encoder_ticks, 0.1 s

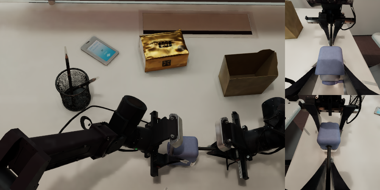R joints -3 116 74 -54 -52 -100, 346 -188 47, -4 79 -62, 100 4 -1, 7. L joints -37 122 74 7 42 33, 342 -101 51, 1 -88 -48, -100 -3 3, 57. Camera 27 4 866, 50 0 -87, 5 -100 3
2012,3369,2889,1433,1454,913,7,1629,3438,2892,2123,2529,2418,57

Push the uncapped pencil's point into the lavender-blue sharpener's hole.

2025,3362,2875,1456,1452,936,0,1628,3440,2894,2128,2526,2416,45
